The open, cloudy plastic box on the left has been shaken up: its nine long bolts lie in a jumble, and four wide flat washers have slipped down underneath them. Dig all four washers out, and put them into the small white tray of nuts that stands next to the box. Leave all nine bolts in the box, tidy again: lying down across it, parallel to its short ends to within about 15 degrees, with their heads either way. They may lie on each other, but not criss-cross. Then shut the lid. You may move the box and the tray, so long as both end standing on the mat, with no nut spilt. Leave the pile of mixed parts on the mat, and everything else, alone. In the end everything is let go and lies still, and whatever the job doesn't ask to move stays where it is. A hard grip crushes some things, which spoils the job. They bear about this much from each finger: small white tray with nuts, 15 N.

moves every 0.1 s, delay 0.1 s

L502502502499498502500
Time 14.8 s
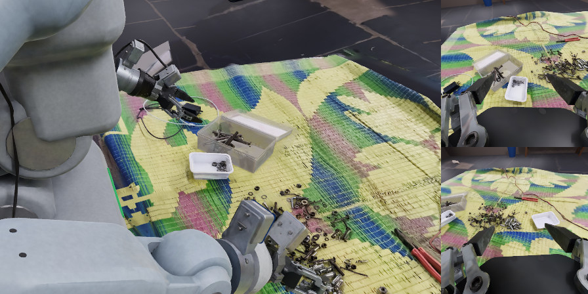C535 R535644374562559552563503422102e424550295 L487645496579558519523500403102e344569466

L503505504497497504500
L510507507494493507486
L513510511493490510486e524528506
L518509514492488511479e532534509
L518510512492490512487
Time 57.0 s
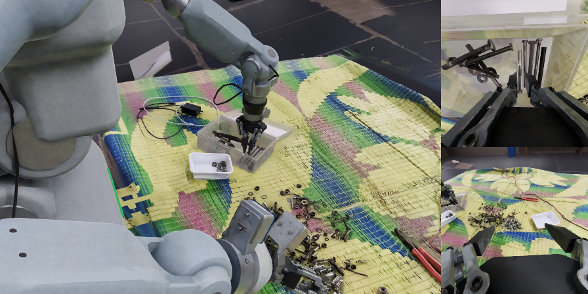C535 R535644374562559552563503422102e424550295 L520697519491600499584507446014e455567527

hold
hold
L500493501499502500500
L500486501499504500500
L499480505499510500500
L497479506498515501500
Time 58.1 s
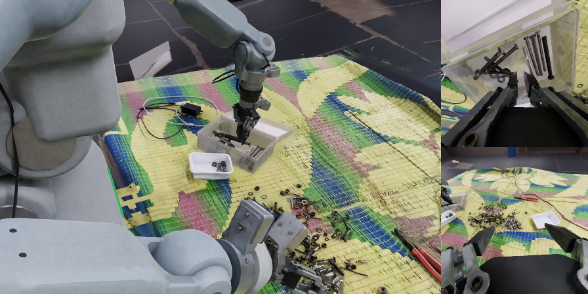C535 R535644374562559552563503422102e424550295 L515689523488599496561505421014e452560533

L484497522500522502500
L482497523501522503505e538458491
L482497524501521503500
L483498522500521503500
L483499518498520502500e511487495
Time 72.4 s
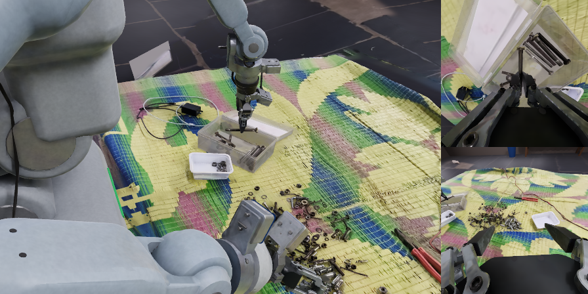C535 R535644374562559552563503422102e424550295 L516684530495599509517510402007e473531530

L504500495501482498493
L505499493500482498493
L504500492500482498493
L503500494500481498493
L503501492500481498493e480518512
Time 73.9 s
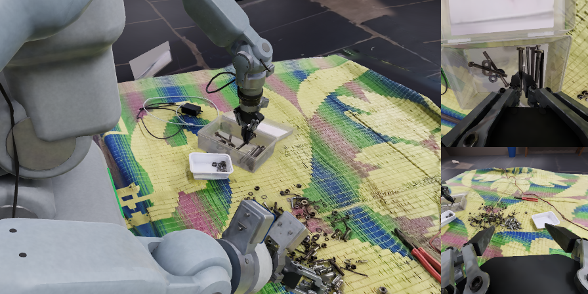C535 R535644374562559552563503422102e424550295 L520690523497600508581507442007e461549534

L499508501
L500507501501498500493e491516497
L501506500e488518497
L500504497
hold
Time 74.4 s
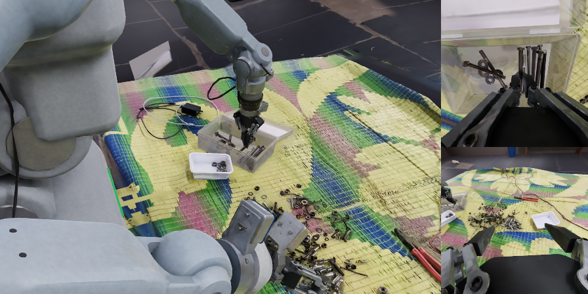C535 R535644374562559552563503422102e424550295 L519693523497600508582507444007e457556533

L500499503
L499499503
L499499503
hold
hold
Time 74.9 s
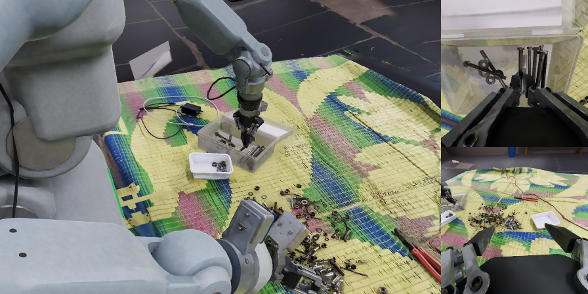C535 R535644374562559552563503422102e424550295 L519693524497600508583507445007e456557532

hold
L500505500
L499509500
L499512500
L499512499e494516493
L499508500500499500514e493513496
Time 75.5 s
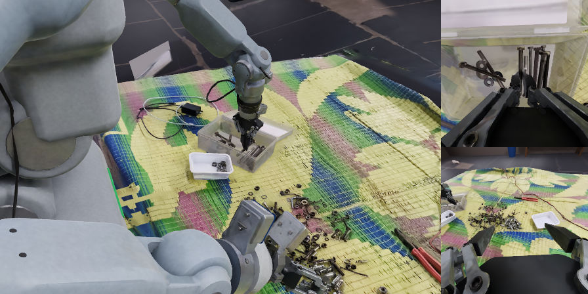C535 R535644374562559552563503422102e424550295 L519696524497600508583507444007e456559531

L499504497498498500507
L501500499499500500505
hold
hold
hold
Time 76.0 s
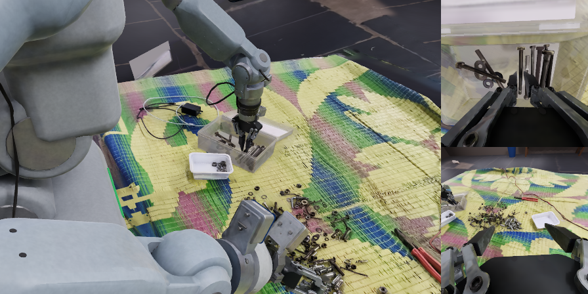C535 R535644374562559552563503422102e424550295 L518698524497600507583507445014e454562531

L501493500500498500500
L501487500500495500500
L499482502500490499500
L496482503500486499500e480504508
L492488506500482500500e477511505
L490496504499479500500
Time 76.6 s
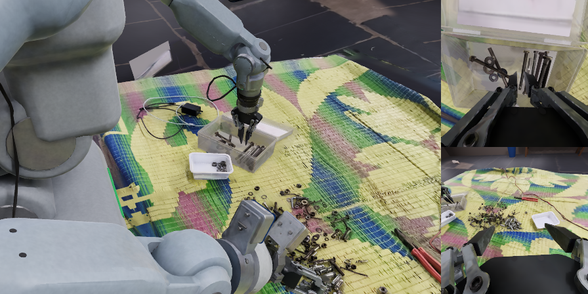C535 R535644374562559552563503422102e424550295 L518691526496600508591507459014e450561534

L487500507499479500500
L486499510500480500500
L486499510500480500504e476516498
L487499508500480500500e475520495
L487501506498479500500
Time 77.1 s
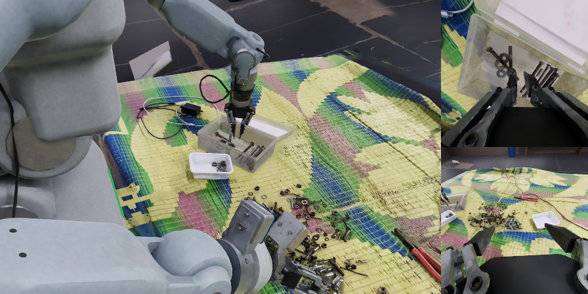C535 R535644374562559552563503422102e424550295 L512690531494600506600507494016e441566534

L487500509499479500500
L487499511500479500500e480513496
L485499511500479500500e478516493
L487500506499480500505
L489499507500482500505
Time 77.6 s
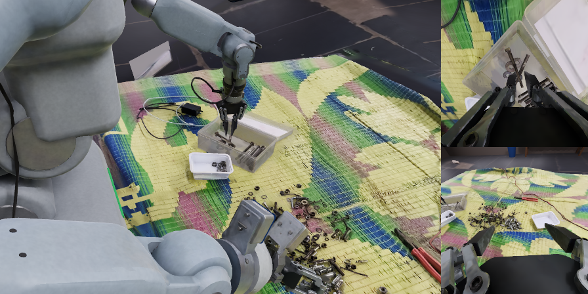C535 R535644374562559552563503422102e424550295 L506690536492600503595507531018e432572532

L492499506500487500500e488510494
L493500505500490500500e488513491
L495502501499490500500
L495502501499490500500
L494502502500491500500
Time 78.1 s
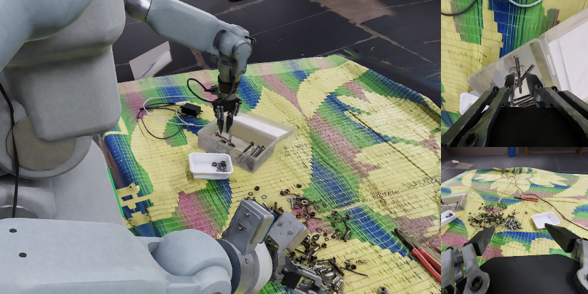C535 R535644374562559552563503422102e424550295 L502690539492600502587506549022e428576530

L494504503500493500500e493509492
L495505503500494500500e494511490
L498504499499496500500
L498502498
hold
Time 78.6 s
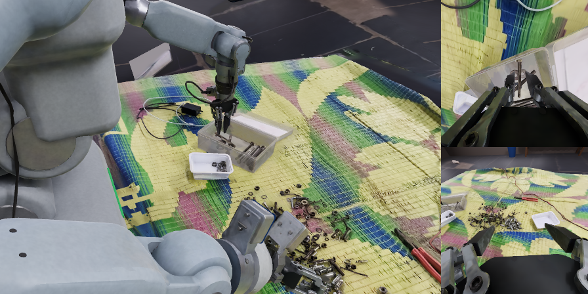C535 R535644374562559552563503422102e424550295 L501691540492600500581506559022e425579528

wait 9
L499504501
L498508501
L497510501
L497510501
L498508501
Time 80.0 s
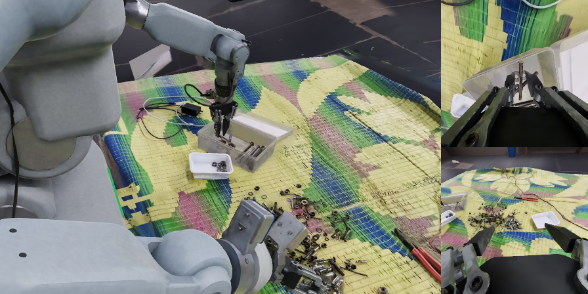C535 R535644374562559552563503422102e424550295 L500693540492600500580507559022e426580527

L498506502e499506493
L498503502500500500477e498505494
L499502499499499500477
L499501501500500500486
L499500501500500500493
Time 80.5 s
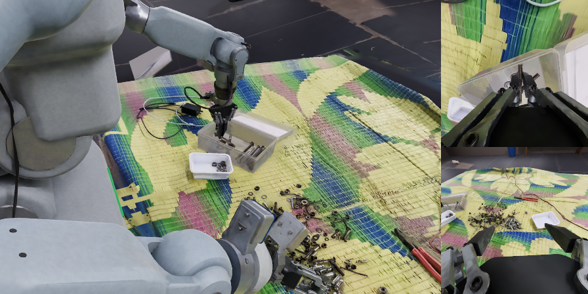C535 R535644374562559552563503422102e424550295 L500696540492600500580507559007e426582525

L499500501500500500493
L499500501500500500493
L501495500
L502489500
L506484499500505500493
L510482498500510499493
L513488496501515499493
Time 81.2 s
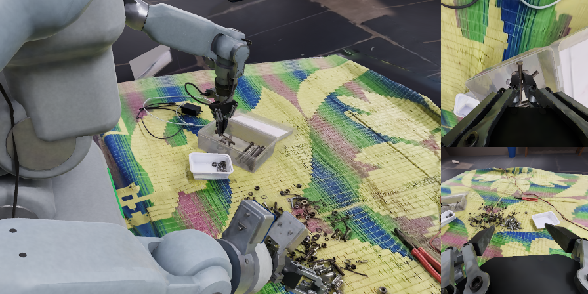C535 R535644374562559552563503422102e424550295 L500692540491600500583507556007e426580526

L512495495501518500493
L512499494500520500493
L512500494500520500493
L511501495501519500493
L512501494501519500493
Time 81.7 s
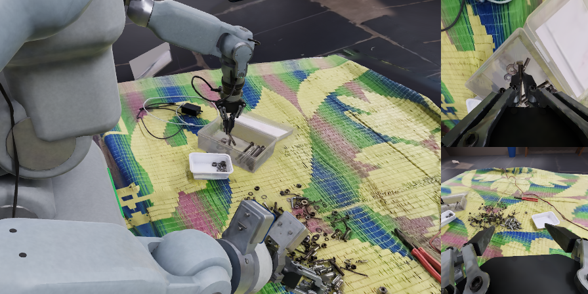C535 R535644374562559552563503422102e424550295 L506690537492600503596507526007e429578527

L512501494501519500493
L512501495501519500493
L512501495500519500493
L512500495500519500493
L512500496501519500493
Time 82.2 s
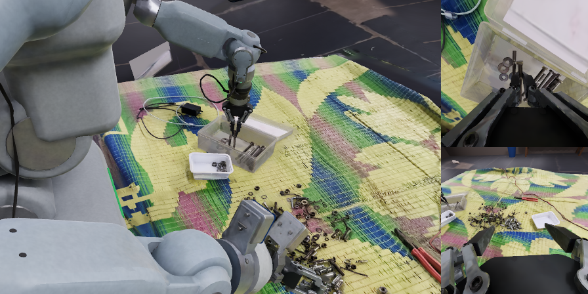C535 R535644374562559552563503422102e424550295 L511691534494600506599507491007e434577527

L512501495501519500493
L512501494500518500493
L510500495500517500493
L507500498501511500493
L506501498501509500493
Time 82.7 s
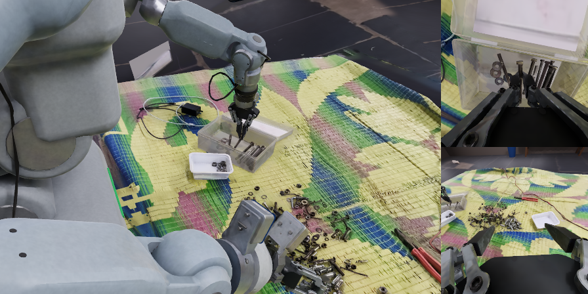C535 R535644374562559552563503422102e424550295 L516691531496600508592507462007e438576527

L507503497500510499493
L507504497500511499493
L504505499500508500493
L503506499500506500493
L502504501501503500493
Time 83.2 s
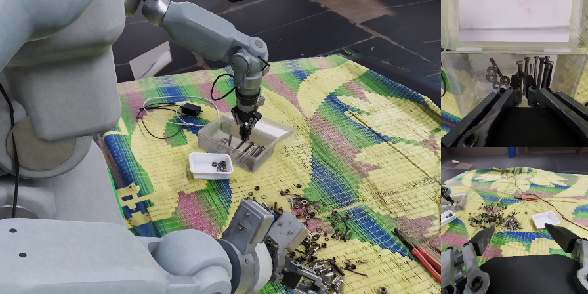C535 R535644374562559552563503422102e424550295 L519693530498600509584506447007e440575527

hold
hold
hold
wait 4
L500504501
L500508501
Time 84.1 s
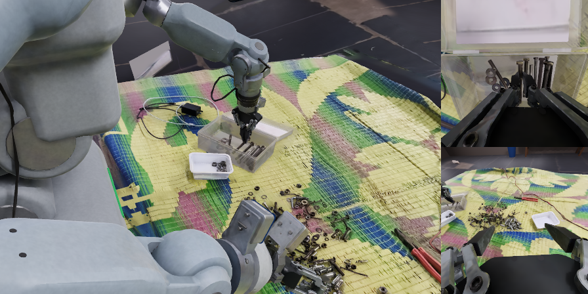C535 R535644374562559552563503422102e424550295 L519694530499600509584506445007e441576526

L500511501
L500511501
L500507501499501501514
L500502501499501500507
hold
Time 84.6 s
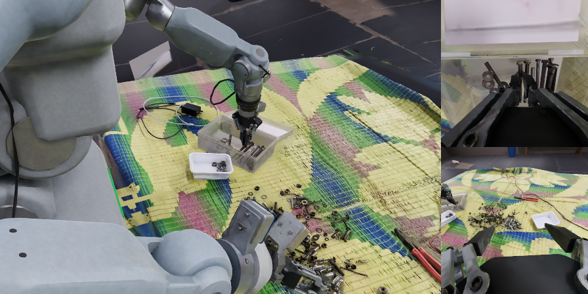C535 R535644374562559552563503422102e424550295 L519698530498600509583506445011e443577524

hold
hold
hold
L498495500500497500500
L497491500500495501500
L494488500498490501500
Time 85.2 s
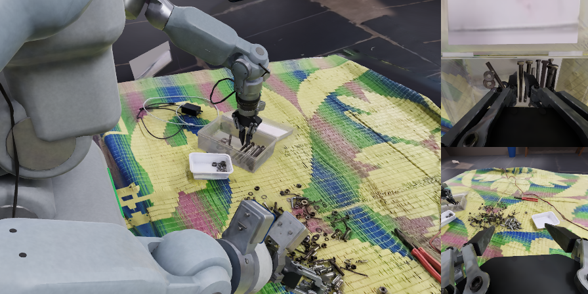C535 R535644374562559552563503422102e424550295 L519697531498600509584507447014e442576525

L490487500497485501500e491496508
L485491503498483501505
L485496503498485501505
L488499500498488501500
L490499501498490501505
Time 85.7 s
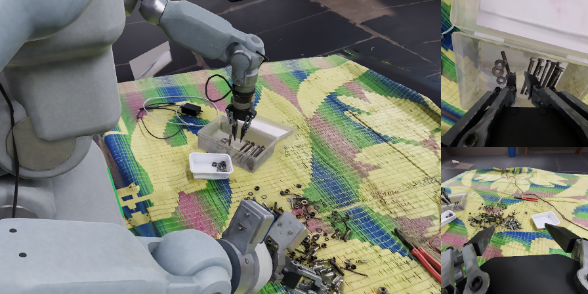C535 R535644374562559552563503422102e424550295 L513693532494600505595507469018e437575528

L492499500498491500500
L492499502499492500500
L492499501499493501500
L494499500499494501500
L495499500499494500500
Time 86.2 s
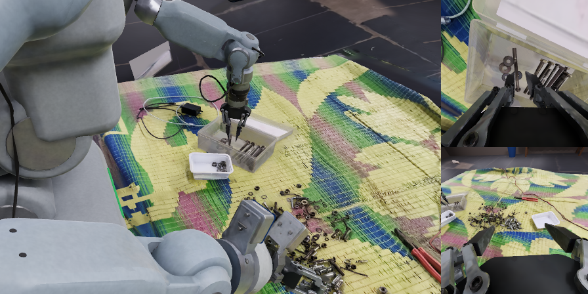C535 R535644374562559552563503422102e424550295 L509692532492600502598508483022e434576529

L494499501499494500500
L495499500499496500500
L498499500
hold
hold
